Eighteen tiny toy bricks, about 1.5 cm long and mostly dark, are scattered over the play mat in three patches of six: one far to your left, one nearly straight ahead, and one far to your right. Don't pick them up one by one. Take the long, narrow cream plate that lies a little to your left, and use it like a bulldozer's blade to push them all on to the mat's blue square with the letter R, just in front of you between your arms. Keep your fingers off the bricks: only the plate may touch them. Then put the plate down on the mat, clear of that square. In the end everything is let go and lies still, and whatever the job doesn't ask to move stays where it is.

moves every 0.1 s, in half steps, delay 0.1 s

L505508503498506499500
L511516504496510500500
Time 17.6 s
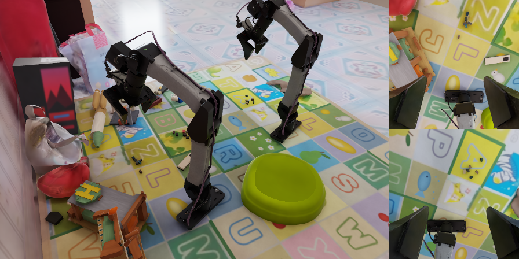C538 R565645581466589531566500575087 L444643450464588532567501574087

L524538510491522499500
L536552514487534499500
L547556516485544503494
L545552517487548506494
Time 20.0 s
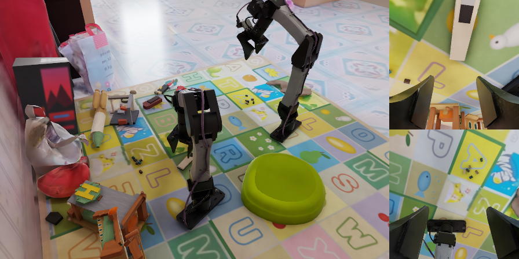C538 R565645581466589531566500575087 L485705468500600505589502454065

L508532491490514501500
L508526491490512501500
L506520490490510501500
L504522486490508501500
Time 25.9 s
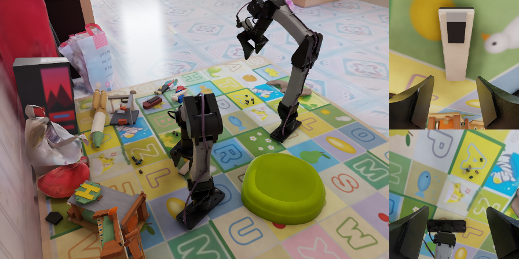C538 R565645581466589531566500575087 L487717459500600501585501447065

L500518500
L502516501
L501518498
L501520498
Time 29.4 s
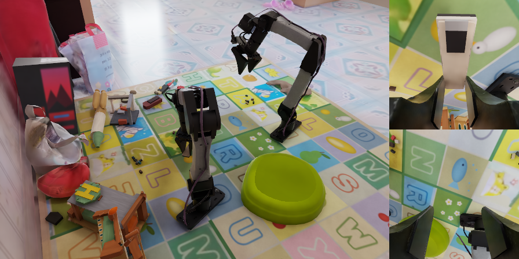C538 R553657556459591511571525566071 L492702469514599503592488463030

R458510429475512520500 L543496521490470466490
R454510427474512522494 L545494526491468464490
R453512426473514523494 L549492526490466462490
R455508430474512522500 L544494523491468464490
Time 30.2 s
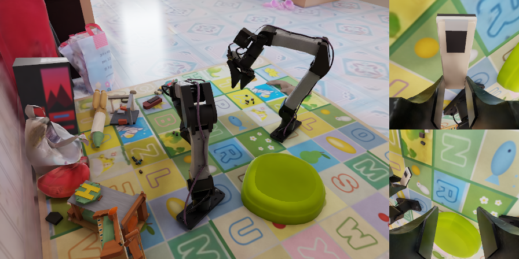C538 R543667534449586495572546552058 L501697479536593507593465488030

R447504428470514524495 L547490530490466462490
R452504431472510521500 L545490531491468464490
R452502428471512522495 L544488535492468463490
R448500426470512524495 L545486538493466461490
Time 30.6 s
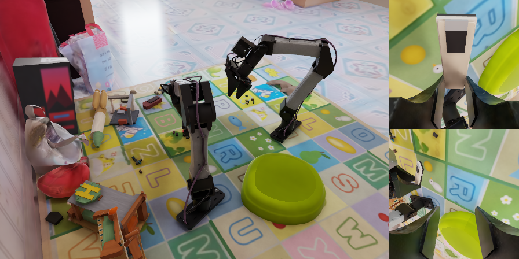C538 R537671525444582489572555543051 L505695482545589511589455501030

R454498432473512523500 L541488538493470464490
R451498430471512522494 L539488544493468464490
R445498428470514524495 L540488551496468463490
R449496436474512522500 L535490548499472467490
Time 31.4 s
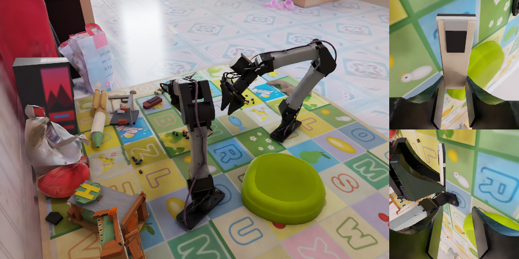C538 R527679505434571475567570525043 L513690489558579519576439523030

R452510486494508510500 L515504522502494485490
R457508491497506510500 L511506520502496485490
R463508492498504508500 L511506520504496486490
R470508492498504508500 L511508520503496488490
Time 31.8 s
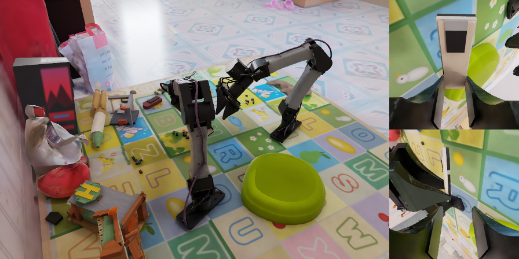C538 R522681503432569475566572522043 L513690489559578520575438524030

R475506495499504506500 L510508519503498488490
R478506494499504506500 L508508514502498489490
R478506494 L507504508501498491490
R476508493 L502500504
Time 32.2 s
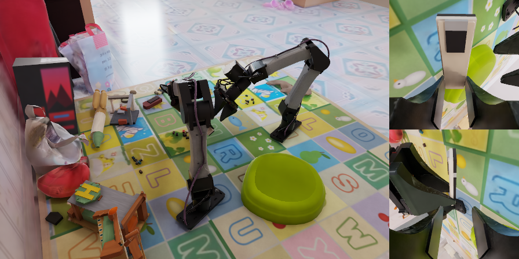C538 R520683502431568475565573521043 L514691492562575521571434524030

R480508495
R484504495 L499504497
R489498498 L499504495
R492498498 L499504495
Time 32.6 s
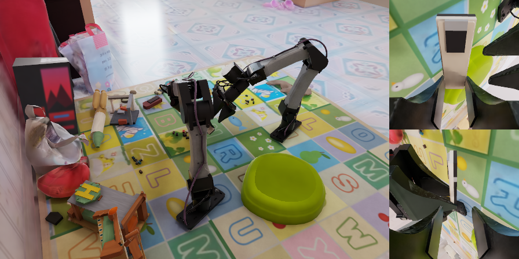C538 R518684502431568475565573521043 L514690492563574522570433524030

R492500498 L499504495
R492500498 L500504496
R494500499 L501504494
R497500498 L501504494
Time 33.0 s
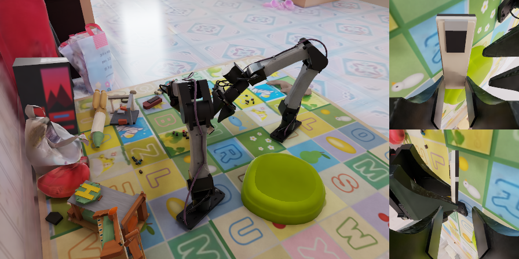C538 R518684502430567475564574521043 L514691492563574522570433524030

L500504496
hold
hold
hold
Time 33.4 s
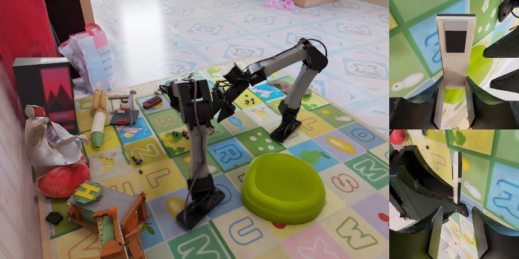C538 R517684501430567476564574520043 L514691492563574522570433525030

R497504501
R494508499
R487512499501498498492
R482514499502500501492
R482508499502500501495
R480502498
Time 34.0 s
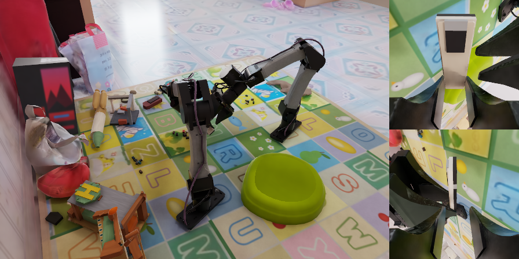C538 R515687501431569476565573521036 L514691492563574522570433525030

R480500498
R480500498
R480498498
R480494498500500507495
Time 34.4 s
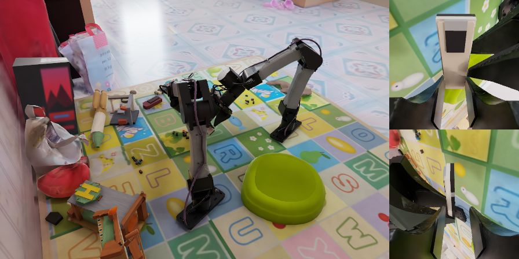C538 R514690501432569477566572521036 L514691492563574522570433525030

R480494498501500505495
R485490498
R489490498
R489486498
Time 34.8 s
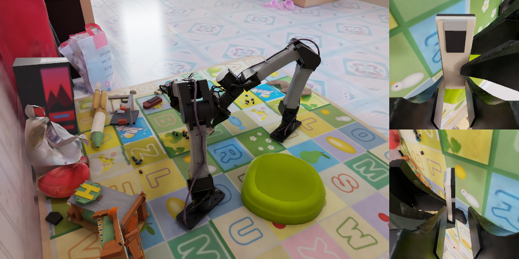C538 R513691501431569477566573521031 L514691492563574522570433525030

R489486498
R491486499
R491486499
R491486499
R491488499
R496492500
hold
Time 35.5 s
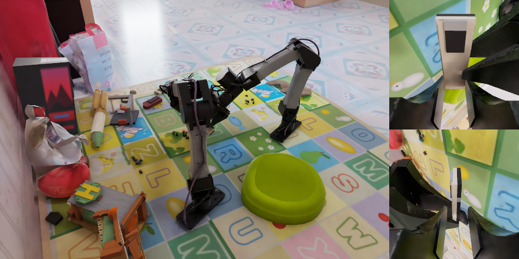C538 R511689501430568477564574521031 L514691492563575522570433525030

hold
hold
R500500500500498500469
R500500500500498500469
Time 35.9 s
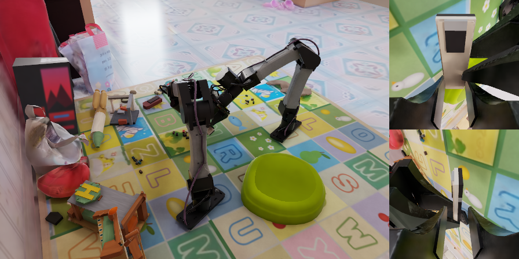C538 R511689501430568477564574521015 L514691492563575522570433525030

R500500500500498500486
R500498500497500501492
R500500500497500501492
R500500500497500501492
L500500500500500500517
L500500500500500500517
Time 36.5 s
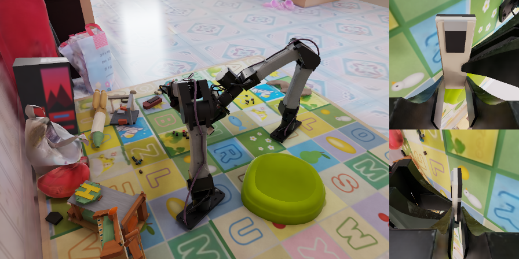C538 R511689501430568477564574521009 L514691492563575522570433525030

L500500500500500500516
hold
R504502498
R505504499
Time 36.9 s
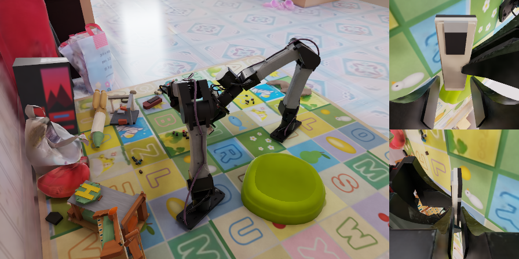C538 R511688501429567477563574521009 L514691492563575521570433525046

R505504499
R505504499 L490488497
R505504499 L481476493
R514506513503496495493 L461460487500498507500
R521508528504494493493 L443444487505494512500
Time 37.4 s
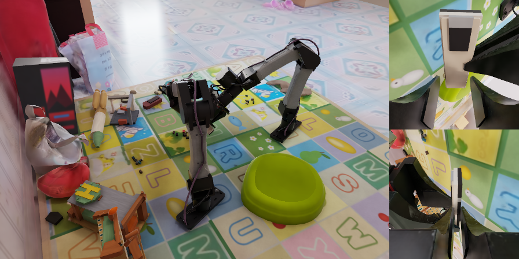C538 R511688501429567476563575521009 L512690490563575520569434528046

R536510553509488489493 L439448485505492519500
R551512567513482486493 L445456479504490525500
R562510569515476486493 L453462477504490528500
R567504564517472487493 L456462481507488532500
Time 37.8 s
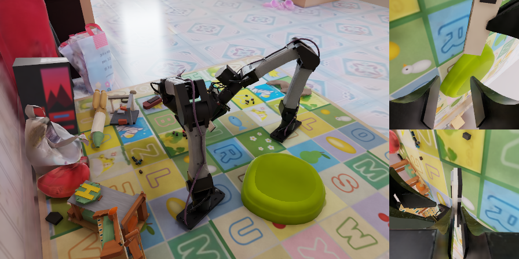C538 R515691512434571478567570524009 L504687487556580521573441534046

R568500563517470487493 L453466484507484532500
R565496563517468487493 L453470484506480534500
R553490545512472491493 L463476488504484525500
R554492543512470491493 L461480487504482525500
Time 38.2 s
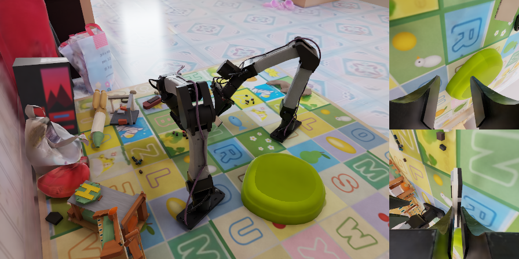C538 R522693524440577478569564534009 L499684485543587525578450538046

R561498547512470488493 L461482484501482526500
R564500561514470485493 L456482481502478529500
R554502546511474485493 L464480486504482525500
R557506540509470484493 L462482485503482527500
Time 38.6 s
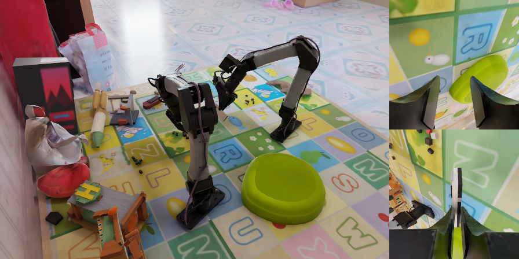C538 R528692535444580478568559544009 L494683482532591526579459545046

R563510543508470482493 L460482486503482527500
R567508560509470480493 L453482482502478532500
R556506542507474483493 L460482486505482526500
R560504540507472483493 L459480487504480528500
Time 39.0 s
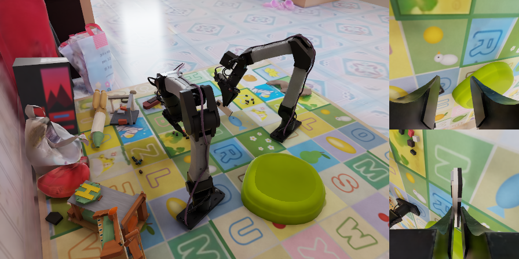C538 R534694546451585479567552553009 L490683479521594526580468552046

R565506543506472482493 L456482488504480528500
R568506558508472479493 L450482487504478533500
R558504543506476482493 L458482489504482528500
R562506541507472481493 L455478490506482529500
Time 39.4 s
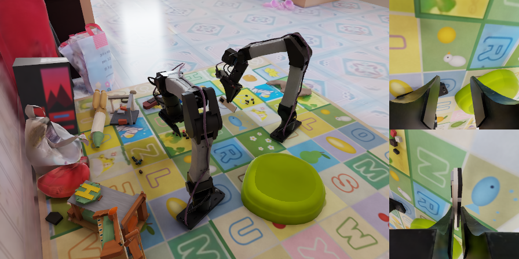C538 R539695555456588479565546561009 L485682477509597524578478558046

R568506546508472479493 L452478491507480532500
R574508564510474476493 L447478488506478534500
R567508548509478477493 L454478492508480530500
R570508543507474476493 L453478493508480530500
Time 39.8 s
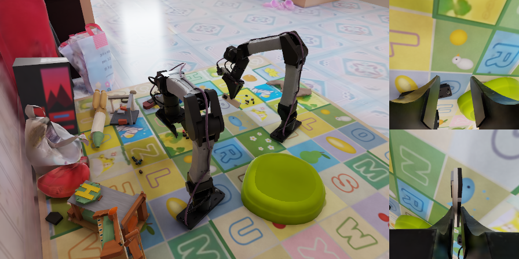C538 R545696566462590481561540568009 L481681474498597522576487564046

R572508547508474475493 L452480491508480530500
R578508561509474473493 L448478490508478535500
R569506545507478476493 L452478495508482530500
R570504543505476475493 L458476501512484528500
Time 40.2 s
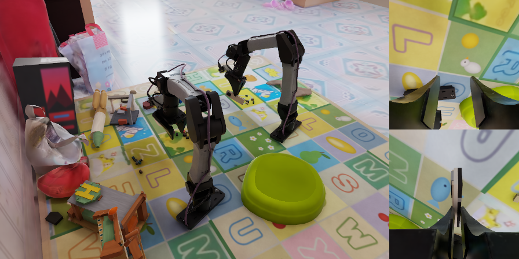C538 R551698576468593485558532575009 L477681471488597519572496569046

R573504545506474474493 L462478506512486523500
R577506559507474472493 L462476506512488523500
R571504541503478474493 L465476508513490521500
R571504541502476473493 L471476511515492518500
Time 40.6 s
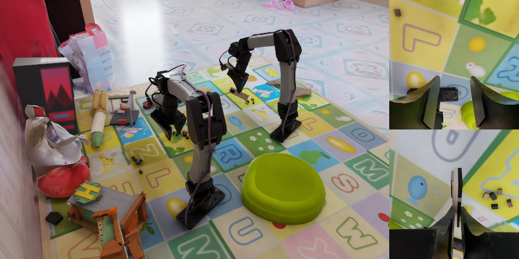C538 R558699587474596489553523581009 L475681470483597517570500571046

R572504544503474471493 L474476513516492516500
R578504557505474471493 L477478512514494515500
R570504539502478473492 L479478513514494515500
R572502540502476473492 L479480513515494514500
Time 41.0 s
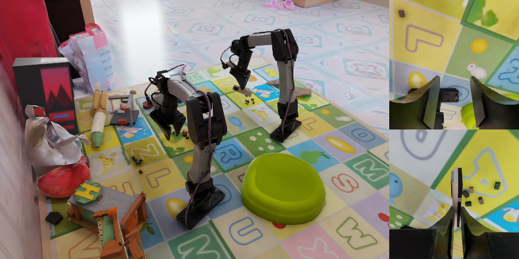C538 R564700597481598494548515586009 L474681470481597517569501572046

R573502542502474473492 L481482512514494513500
R577504554503474471492 L488488509509496508500
R570502539499478474492 L492496507
R566506534497478473492 L498500503
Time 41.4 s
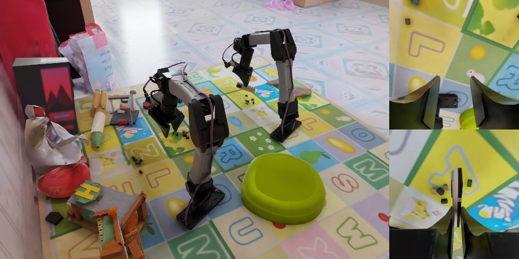C538 R570701608487599499542507591009 L472678471475594523568500574046

R562508529496480475492
R560512528498480476492
R554510518495484476492
R544514507496486479492
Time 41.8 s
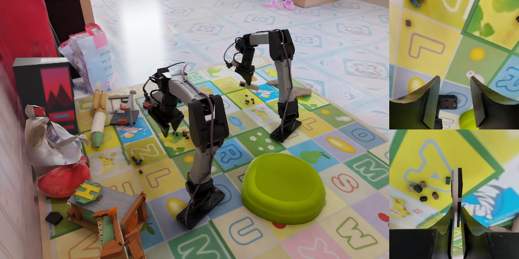C538 R575704614492600500536503593009 L472678471475594523567500574046

R534518506496488484492
R531522502495490485492
R530524497495492485492
R530526492493494484492
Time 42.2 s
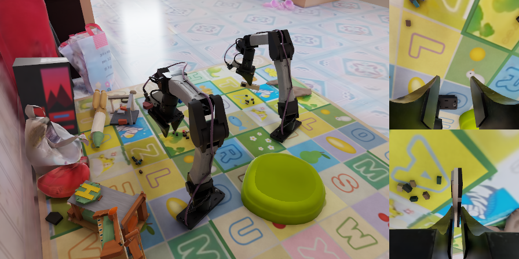C538 R576705616493600502533500594009 L472678471475594523567500574046

R529528487492494486492
R528530484490496485492
R529526482490496485492
R528522484490496485492
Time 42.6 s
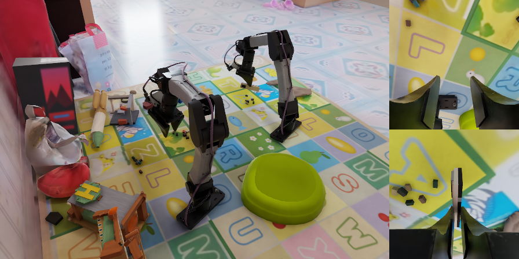C538 R576708617494600503533500594009 L472678471475594523567500574046

R529520482490496485492
R527518481490496485492
R528516479489496487492
R528516479489496487492
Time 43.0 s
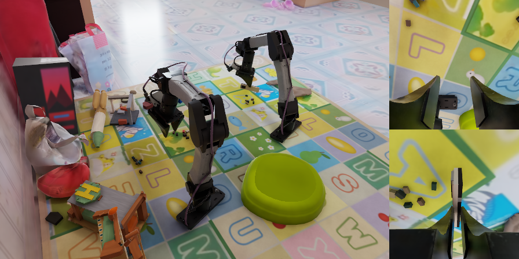C538 R576709617494600503533499594009 L472678471475594523567500574046

R528514479489496487492
R528514479489496487492
R525510480489496487492
R520506482490498489492
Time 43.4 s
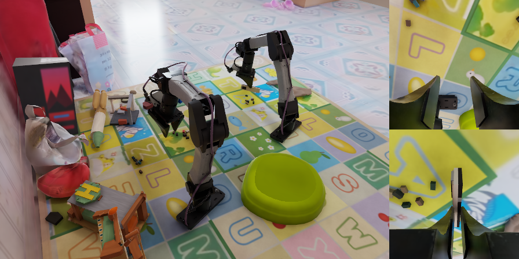C538 R578710617497600502532499595009 L472678471475594523567500574046

R514502485492498493492
R507498488496500495492
R504498493
R501498494
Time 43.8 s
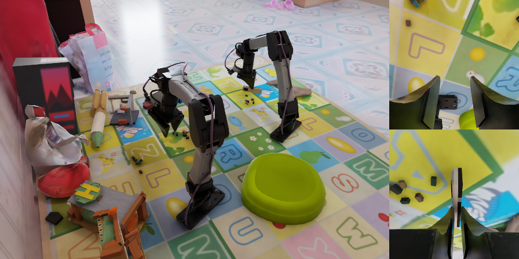C538 R580711615500600499531501595009 L472678471475594523567500574046

hold
hold
R497496501
R496496502
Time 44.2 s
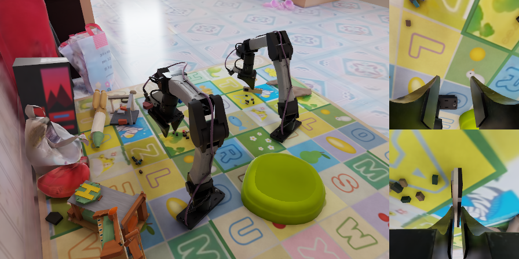C538 R580711614501600498531502595009 L472678471475594523567500574046

R497496501
R496496502
R496496502
R498496503
R499496502
R499496502
R497496501
R499496502
R499496502
hold
R499502502
R500508500501500503492
R501510498
R501516498501500505492
R501516503505500507492
R498514508508500507492
R496508511508500507492
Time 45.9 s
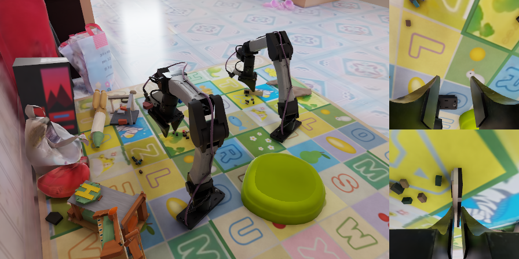C538 R582714612501600496531503595009 L472678471475594523567500574046

R495510513508500507492
R495514513506500506492
R495518513506498506492
R495522513505500507492
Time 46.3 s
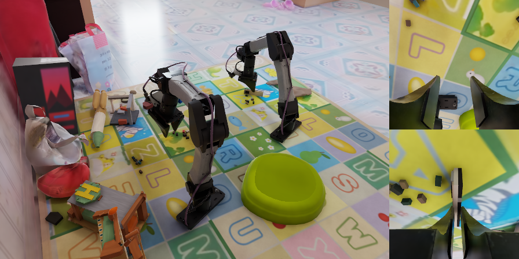C538 R582714612501600497531502595009 L472678471475594523567500574046

R500500500500500500492
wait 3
R496498495
R494502490
R491504476
R488508465501500503492
